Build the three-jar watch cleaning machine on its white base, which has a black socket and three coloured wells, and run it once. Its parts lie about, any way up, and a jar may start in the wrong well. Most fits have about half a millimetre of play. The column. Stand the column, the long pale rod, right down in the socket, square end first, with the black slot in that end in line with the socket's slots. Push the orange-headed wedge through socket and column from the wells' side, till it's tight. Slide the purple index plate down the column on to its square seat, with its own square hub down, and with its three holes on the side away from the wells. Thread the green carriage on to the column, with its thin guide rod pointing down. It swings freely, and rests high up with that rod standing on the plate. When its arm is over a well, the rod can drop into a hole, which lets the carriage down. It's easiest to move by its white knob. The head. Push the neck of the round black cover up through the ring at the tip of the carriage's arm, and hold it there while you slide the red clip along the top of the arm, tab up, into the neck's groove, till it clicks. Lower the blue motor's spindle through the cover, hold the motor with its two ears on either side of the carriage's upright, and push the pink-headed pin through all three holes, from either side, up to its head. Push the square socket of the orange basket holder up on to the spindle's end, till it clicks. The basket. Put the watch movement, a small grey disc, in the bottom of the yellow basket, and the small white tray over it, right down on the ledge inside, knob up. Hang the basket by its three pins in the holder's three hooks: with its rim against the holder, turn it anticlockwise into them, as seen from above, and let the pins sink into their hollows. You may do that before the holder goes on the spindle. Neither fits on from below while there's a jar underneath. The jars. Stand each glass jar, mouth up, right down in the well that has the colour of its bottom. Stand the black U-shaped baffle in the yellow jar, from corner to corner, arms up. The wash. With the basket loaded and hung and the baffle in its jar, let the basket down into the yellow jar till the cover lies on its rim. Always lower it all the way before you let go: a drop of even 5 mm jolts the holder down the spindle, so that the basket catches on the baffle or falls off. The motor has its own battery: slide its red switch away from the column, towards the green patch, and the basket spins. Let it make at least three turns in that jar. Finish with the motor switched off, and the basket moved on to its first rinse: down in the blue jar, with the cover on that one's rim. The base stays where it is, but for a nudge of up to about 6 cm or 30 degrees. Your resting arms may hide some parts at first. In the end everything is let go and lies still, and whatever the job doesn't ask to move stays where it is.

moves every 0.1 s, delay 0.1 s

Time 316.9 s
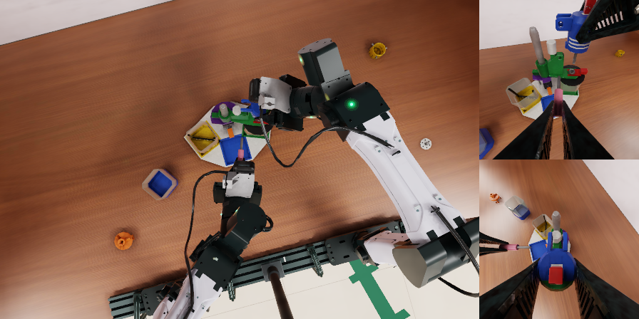C588 R508674283431572506509500600044 L500686257506548587600498494012

R500510496
R500507497
R500504498
hold
hold
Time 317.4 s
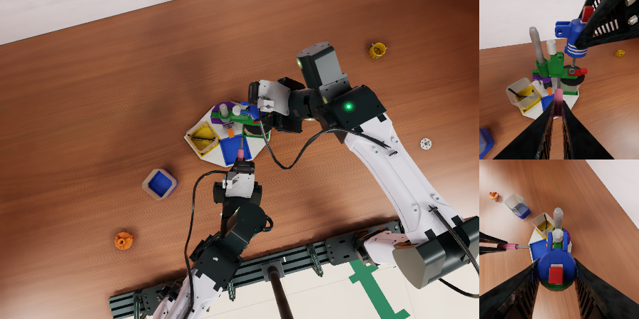C588 R508676283431572505508500600044 L500686257506548587600498494012

R500502500
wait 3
R502505501
R503509503499500500490
R504513503498500499490
R504515505497501499490
